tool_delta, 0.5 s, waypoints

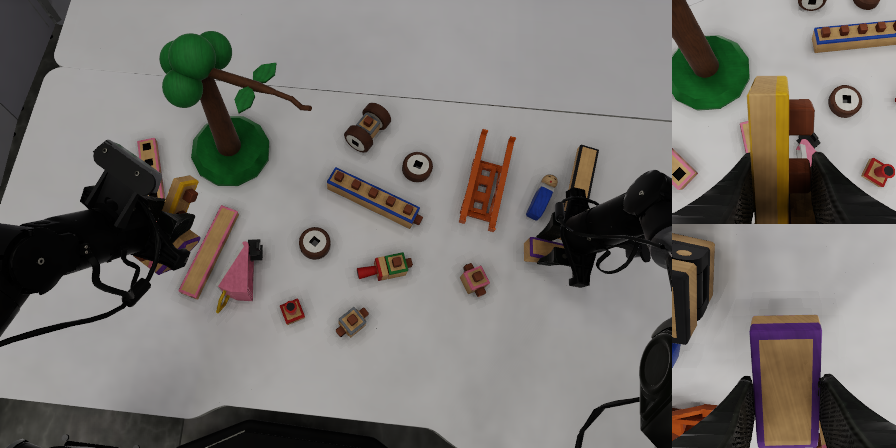R 331 813 259, -26 96 4, -12 1 -99, 31. L -199 629 244, 38 79 49, 81 -4 -58, 27. Camera 870, 0 94 35, 100 0 0

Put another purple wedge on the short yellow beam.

R484505486498501494489 L500500500500500500489
